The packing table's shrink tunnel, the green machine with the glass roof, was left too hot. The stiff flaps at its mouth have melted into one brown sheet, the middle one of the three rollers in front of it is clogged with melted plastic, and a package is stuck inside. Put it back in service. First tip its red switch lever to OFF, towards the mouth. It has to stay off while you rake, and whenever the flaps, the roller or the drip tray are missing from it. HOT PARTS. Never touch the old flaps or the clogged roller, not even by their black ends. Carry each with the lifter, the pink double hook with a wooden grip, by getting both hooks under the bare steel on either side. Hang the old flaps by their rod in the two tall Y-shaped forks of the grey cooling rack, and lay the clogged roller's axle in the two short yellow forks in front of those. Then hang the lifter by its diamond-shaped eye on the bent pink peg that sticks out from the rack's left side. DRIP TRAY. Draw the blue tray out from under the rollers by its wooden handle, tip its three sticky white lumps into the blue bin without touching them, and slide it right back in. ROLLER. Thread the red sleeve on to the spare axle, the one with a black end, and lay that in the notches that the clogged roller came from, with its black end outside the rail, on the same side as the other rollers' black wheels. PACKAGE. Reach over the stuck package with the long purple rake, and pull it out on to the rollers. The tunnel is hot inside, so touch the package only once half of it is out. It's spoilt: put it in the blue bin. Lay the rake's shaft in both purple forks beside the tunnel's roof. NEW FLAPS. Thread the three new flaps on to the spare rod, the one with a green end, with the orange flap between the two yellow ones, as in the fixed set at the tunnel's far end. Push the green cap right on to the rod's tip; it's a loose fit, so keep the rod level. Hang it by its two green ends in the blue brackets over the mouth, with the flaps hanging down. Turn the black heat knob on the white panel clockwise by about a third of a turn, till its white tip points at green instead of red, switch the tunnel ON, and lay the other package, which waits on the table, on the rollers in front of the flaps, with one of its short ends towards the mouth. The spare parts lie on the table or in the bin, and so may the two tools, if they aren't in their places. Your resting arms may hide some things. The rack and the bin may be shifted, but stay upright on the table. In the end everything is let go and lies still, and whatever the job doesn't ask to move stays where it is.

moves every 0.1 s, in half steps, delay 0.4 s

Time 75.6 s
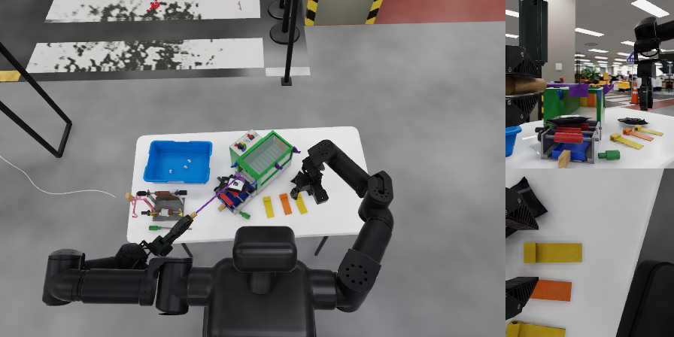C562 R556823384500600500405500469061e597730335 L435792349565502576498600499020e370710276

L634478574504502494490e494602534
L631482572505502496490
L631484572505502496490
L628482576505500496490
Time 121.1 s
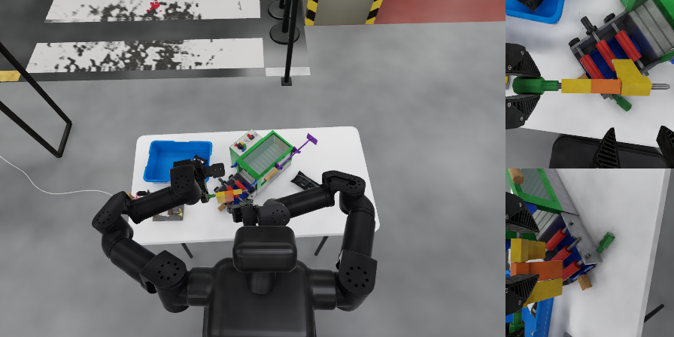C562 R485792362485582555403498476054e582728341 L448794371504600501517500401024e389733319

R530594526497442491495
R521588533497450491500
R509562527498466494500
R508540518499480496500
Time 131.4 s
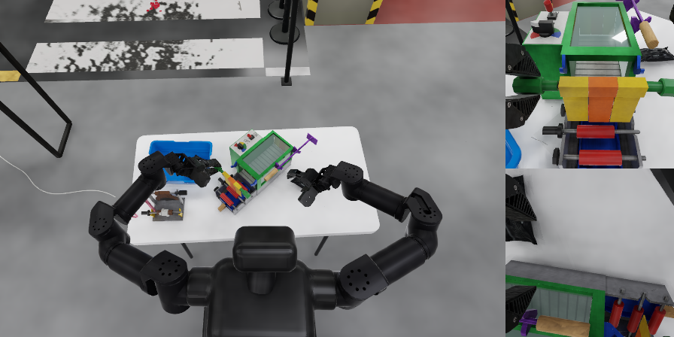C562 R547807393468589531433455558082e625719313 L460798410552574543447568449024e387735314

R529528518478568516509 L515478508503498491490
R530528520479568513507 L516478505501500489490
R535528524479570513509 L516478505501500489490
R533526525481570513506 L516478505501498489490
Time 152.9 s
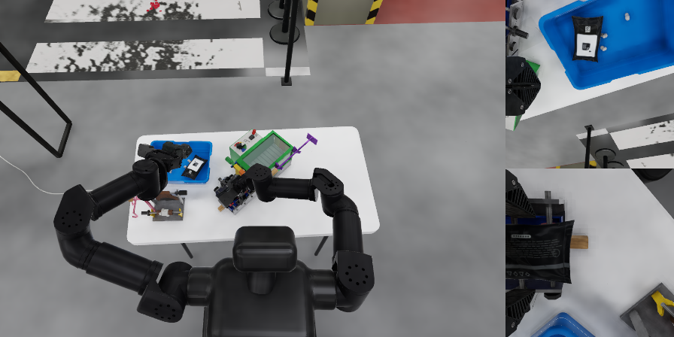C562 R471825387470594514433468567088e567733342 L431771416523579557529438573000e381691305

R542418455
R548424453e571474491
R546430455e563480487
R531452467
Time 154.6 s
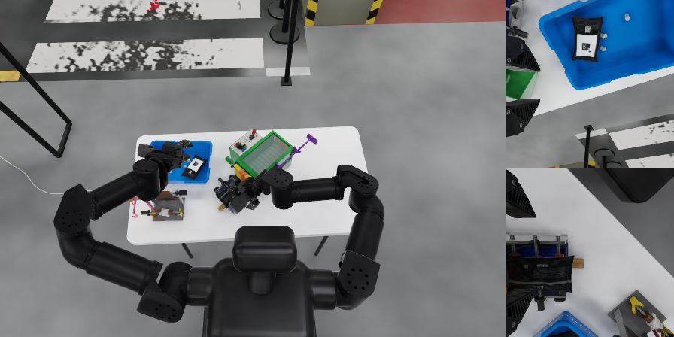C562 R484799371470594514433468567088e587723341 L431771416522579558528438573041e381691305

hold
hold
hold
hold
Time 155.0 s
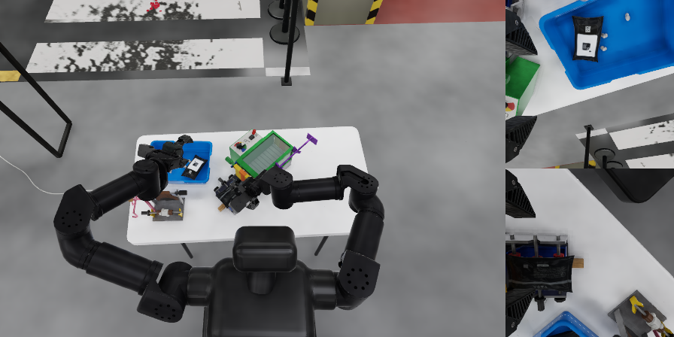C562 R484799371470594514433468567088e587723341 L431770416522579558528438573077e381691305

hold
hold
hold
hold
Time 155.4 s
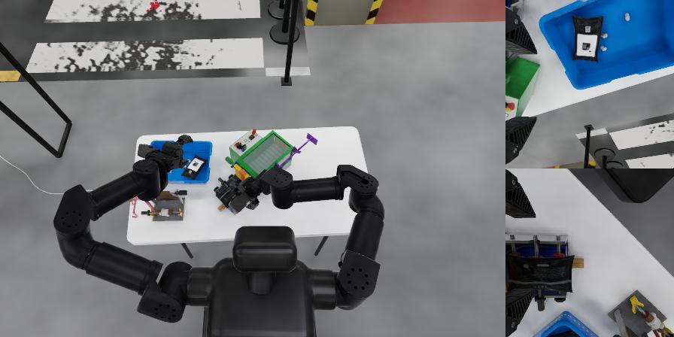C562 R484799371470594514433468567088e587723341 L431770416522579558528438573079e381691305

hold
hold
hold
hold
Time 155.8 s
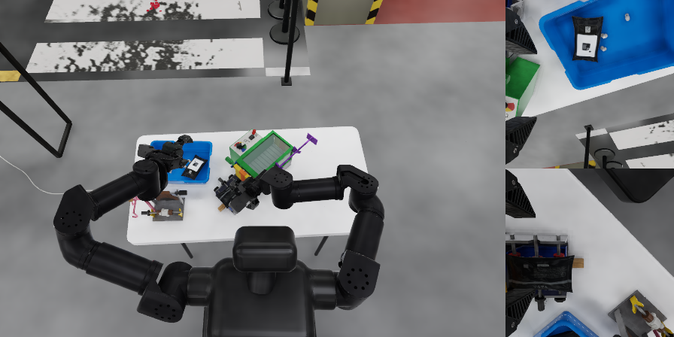C562 R484799371470594514433468567088e587723341 L431770416522579558528438573079e381691305

hold
hold
hold
hold
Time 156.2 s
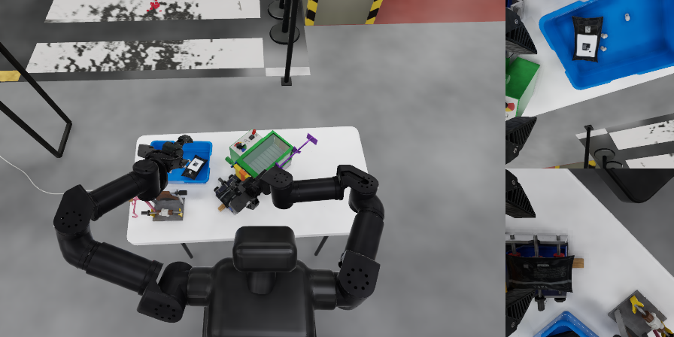C562 R484799371470594514433468567088e587723341 L431770416522579558528438573079e381691305

done
